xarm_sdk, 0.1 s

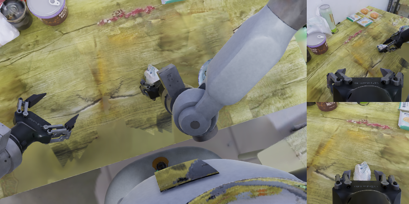R 355 -42 18, 56 12 -82, 22 -98 0, 62. L 313 191 166, 45 -54 -71, -77 -64 0, 91. Camera 101 36 1003, 18 -6 -98, -30 -95 0
right.set_servo_cartesian([355.3, -42.3, 18.4, 179.9, -35.2, 12.6])
right.set_gripper_position(516)
left.set_servo_cartesian([313.1, 191.3, 166.1, 180.0, -45.0, -50.0])
left.set_gripper_position(757)

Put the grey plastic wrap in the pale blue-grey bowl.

right.set_servo_cartesian([355.4, -41.2, 16.3, 179.9, -35.3, 12.9])
right.set_gripper_position(427)
left.set_servo_cartesian([313.1, 191.4, 166.0, 180.1, -44.9, -50.0])
left.set_gripper_position(768)
